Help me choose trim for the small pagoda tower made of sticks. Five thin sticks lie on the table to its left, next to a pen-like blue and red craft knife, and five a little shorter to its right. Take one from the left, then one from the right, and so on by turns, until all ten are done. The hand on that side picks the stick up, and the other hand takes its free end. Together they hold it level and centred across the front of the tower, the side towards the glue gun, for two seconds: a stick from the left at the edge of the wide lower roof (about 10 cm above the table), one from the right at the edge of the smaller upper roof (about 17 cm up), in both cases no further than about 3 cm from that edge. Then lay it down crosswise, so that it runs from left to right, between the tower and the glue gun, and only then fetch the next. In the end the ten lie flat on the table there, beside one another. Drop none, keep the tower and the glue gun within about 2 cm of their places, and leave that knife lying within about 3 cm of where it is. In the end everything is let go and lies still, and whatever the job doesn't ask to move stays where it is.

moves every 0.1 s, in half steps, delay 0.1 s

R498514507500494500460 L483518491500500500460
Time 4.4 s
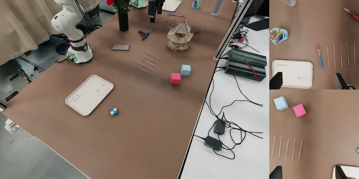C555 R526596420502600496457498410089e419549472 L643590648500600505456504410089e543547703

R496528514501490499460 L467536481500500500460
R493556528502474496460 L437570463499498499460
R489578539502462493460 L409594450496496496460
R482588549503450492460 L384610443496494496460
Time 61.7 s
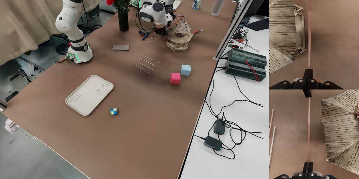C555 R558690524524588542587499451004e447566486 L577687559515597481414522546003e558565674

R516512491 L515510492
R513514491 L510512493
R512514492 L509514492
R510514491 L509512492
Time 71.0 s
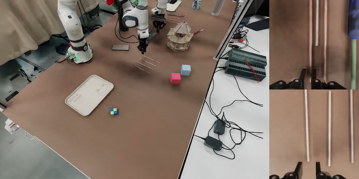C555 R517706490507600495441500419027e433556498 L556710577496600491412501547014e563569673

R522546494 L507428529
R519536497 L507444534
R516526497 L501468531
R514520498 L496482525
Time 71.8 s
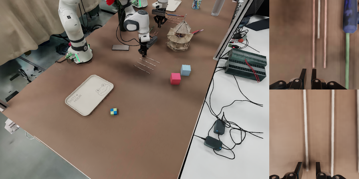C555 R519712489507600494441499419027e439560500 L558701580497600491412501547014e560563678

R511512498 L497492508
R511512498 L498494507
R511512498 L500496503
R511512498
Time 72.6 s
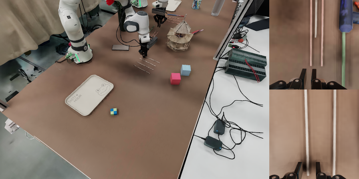C555 R520714489509599493441500419027e440561500 L557700581496600492412500547014e560563679

hold
hold
hold
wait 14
R499498501501500501473 L501496501499500501513
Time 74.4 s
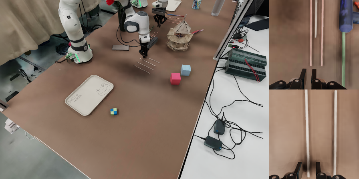C555 R520714489509599493441500419027e440561500 L557700581496600492412500547014e560563679

R499498501501500501473 L501490501499500501513
R497498500501500501476 L507480502497500503511
R497498500501500501485 L510470502
R494476505500496500495 L517458501493502504500
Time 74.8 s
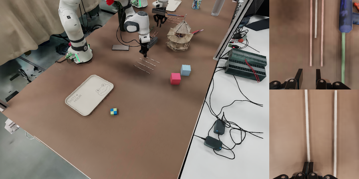C555 R520714489509599493441500419003e440561500 L557699580495599491412499547027e560562680

R490452509500494500500 L521452500490502504500
R491428517497472500500 L527446497488502505500
R489410521492450500500 L531444496487502506500
R492410524489434499497 L532444490484502506500
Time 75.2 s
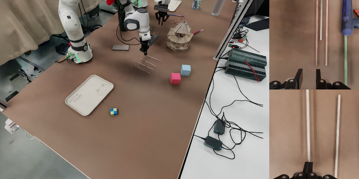C555 R521706491511599494450500413003e435557498 L561692578492599486412499547027e560560684

R493416525489426499497 L535444485483500508500
R497430524487422501497 L535446479480500510500
R503440524486420499497 L538444471477500510500
R508448527486420499497 L540446464475500511500
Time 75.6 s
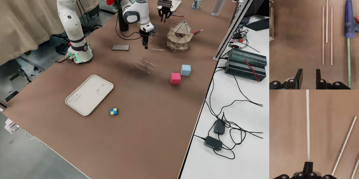C555 R523694495515599494486496401003e427552495 L566684576488597479412499547027e562559690

R513454529486418499497 L539448457475500511500
R518458529486418499497 L538450450475502511500
R524460527486420499497 L537452445474502513500
R534462526485420498497 L537454442475500514500
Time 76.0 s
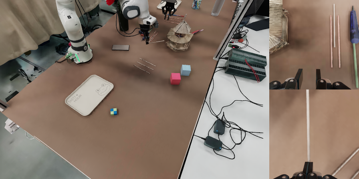C555 R525687501519598495527490404003e423550493 L572677572485594471412501547027e565560693

R540464526485420498497 L539454441475500514500
R547466531485418498497 L537458442478500514500
R551468532485418498497 L536462444481500512500
R562468539485420498497 L531466451485500511500
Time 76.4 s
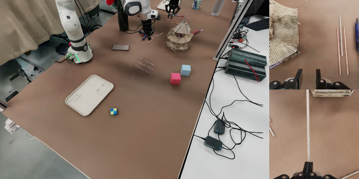C555 R531681506522597498563484424003e423549493 L578672565481591463412501547027e569563694

R570468545485420498497 L528470456490500509500
R602468559489442499497 L525476462494500508500
R629472572493464501497 L520480463495502507500
R645486569494482503497 L517484466496502504500
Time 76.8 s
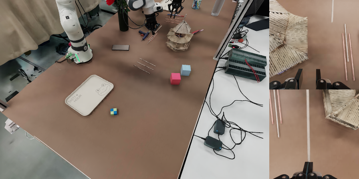C555 R541672513525597501584479450003e426551494 L581668561480590461412501547027e572565694

R648502560496492504497 L516490467
R628518541 L516498472
R608526527 L515506475
R583528517 L511522474
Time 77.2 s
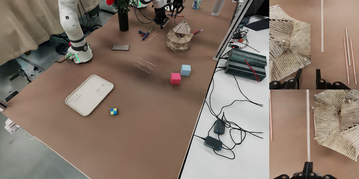C555 R556669520524597500585479453003e434556497 L582667558479589460412500548027e573567693

R563526513 L507538472
R542524511 L504544469
R528522510 L504544469
R518522508 L509534468
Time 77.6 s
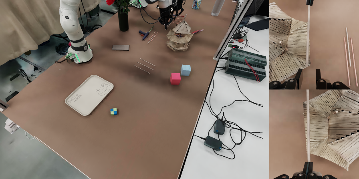C555 R564670521524597500586479453003e440561499 L580672556477590462413499549027e574569689

R514520506 L511528471494496500500
R511522506 L515518475494496500500
R511522506 L518510478494496500500
R510520505 L518506481496496498500
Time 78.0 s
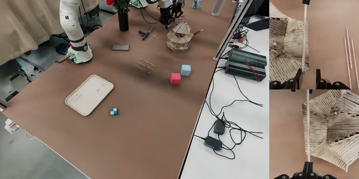C555 R565670521523597500586479453003e441562499 L580675554476589462413498549027e575571687

R508514503 L519504483496496498500
R504506502 L518504484496496498500
R503500500 L516504485496496498500
L512506486496496498500
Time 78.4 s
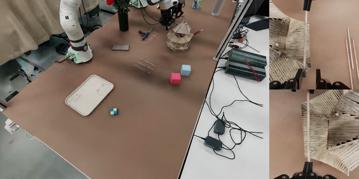C555 R566673522523597500586480453003e443564500 L581675554477589461413499549027e575572687

R497496500 L506504489
R496498498 L502502493
R496498498
R496498498
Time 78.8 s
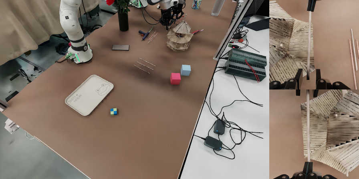C555 R566673522523597500586480453003e443564500 L582676552478589459412500548027e577573686

R496498498
R496498498
R496498498
R496498498
R496498498
R496498498
R496498498
R496498498
R496498498
R496500498
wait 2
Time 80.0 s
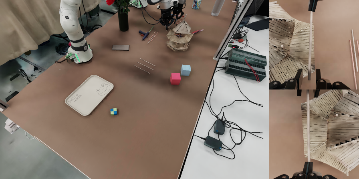C555 R566672522523597500586480453003e443563500 L582676552478589459412500547027e577573686

hold
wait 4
L498502504
L498502504
L496502504501500501473
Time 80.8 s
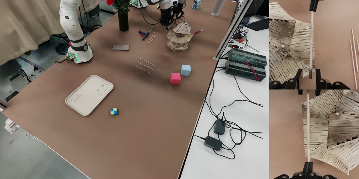C555 R565672522523597500586480453003e443563500 L582675552478589459412500548027e576573686

L496502504500500500473
L496500504500500500476
L498500504500500500486
R507500499 L504498499500498500495
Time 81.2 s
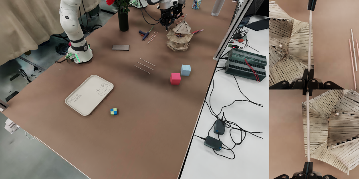C555 R565672522523597500586480453003e443563500 L581676552478589460412500548005e576573686

R512500495 L510498496
R519500491 L517500492
R526500487 L525498489
R530500486 L528500486
R530504486 L529502487
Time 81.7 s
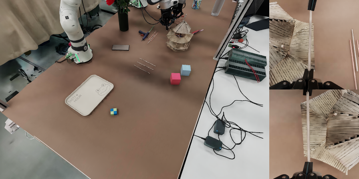C555 R567671521523597500586479454003e443563500 L582675552479589459412501547005e576573686

R526508490 L523506490
R519510494 L519508494
R514510495 L514510495
R513510496 L513510494
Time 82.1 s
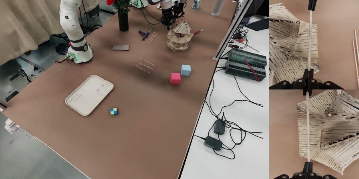C555 R568671520524597500586479454003e444564500 L584674551479589459412501547005e576573686

R512510495 L512508495
R512510495 L512508495
R507508496 L506508495
R504506496 L503506494
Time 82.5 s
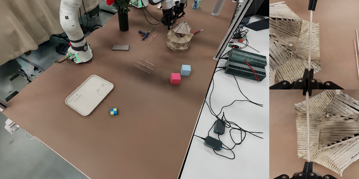C555 R570672520523597500586479453003e445565500 L585675551480589459411501546005e576573686

R500504497 L502504496
hold
hold
hold
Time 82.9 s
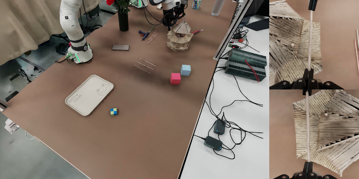C555 R570673520523597500586480453003e446566500 L586676550478589459411499546005e577575685

hold
hold
hold
hold
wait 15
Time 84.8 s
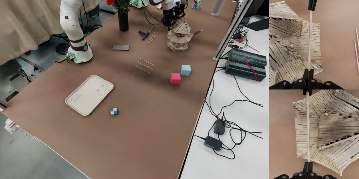C555 R569672520523597499586480453003e445565500 L585675550478589459412500547005e577575685

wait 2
L500500500500500500514
L500500500500500500509
L500500500500500500508
hold
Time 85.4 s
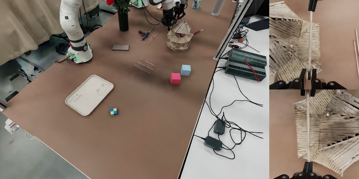C555 R569672520523597500586480453003e445565500 L585675550478589459412500547013e577575685

R503500494
R502500496
R502500496
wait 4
L506500522
L512498543
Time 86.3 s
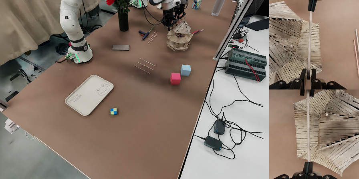C555 R570672520523597500586480453003e445565500 L585675550478589459412500547013e577574686

L514498584504486502500
L514500617507472502500
R480508507 L505504628510452502500
R459516518 L495508629515436502500
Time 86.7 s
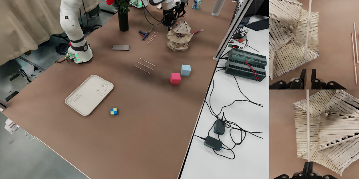C555 R569672520523597500586480453003e445565500 L588676563479589459408496538013e575569693

R422542533504500504497 L488510618518428502500
R390562545507500510497 L486508610520424501500
R370584550510500518497 L489504601520422498500
R363598551514500525497 L495504596521422497500
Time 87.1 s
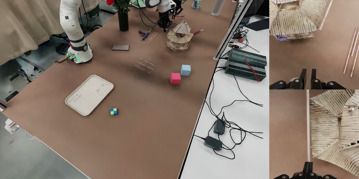C555 R557681524519598501587484453003e443563500 L585679578488592463401489504013e564558698

R374610546516502523497 L499506592521420497500
R389620541517502522497 L503506587519420497500
R421614528513500515497 L500504581517420495500
R449606521510500508497 L496504576516422497500
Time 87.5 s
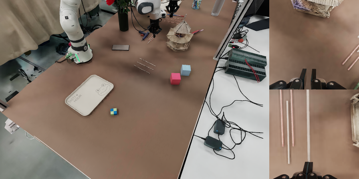C555 R538699530507600507588497452003e443563501 L584683593498596473407489465013e550551697

R477586516507500505497 L493504576516422497500
R494568514506498503497 L490506573514422498500
R504548513 L487512579516424499500
R509534510 L486518586517424501500
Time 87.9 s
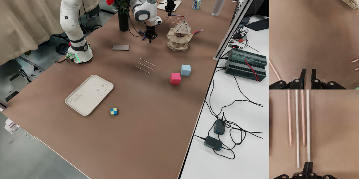C555 R533710531505600507588499452003e446566501 L582686604506598483428492431013e539547696

R512524511 L482528597517426501500
R514518512 L479536605517426501500
R514514512 L478544601513448499500
R514514512 L478548592509470498500
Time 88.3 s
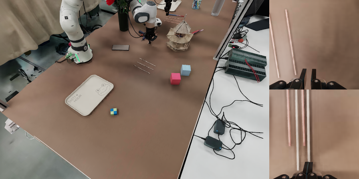C555 R533712531505600507588499452003e447568502 L579693620507600495457499410013e535546697

R514512512 L482542564502486496500
R514510512 L487538539496494496500
R515510511 L492528515494496497500
R515510511 L493524498494498497500
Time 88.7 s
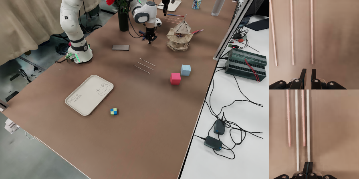C555 R533712531505600508588499452003e448568502 L577699631509600499462503407013e534546698

R514510509 L495516486494498500500
R511508506 L493512477493500501500
R507504505 L490508474491500502500
R503500503 L492504473491500502500
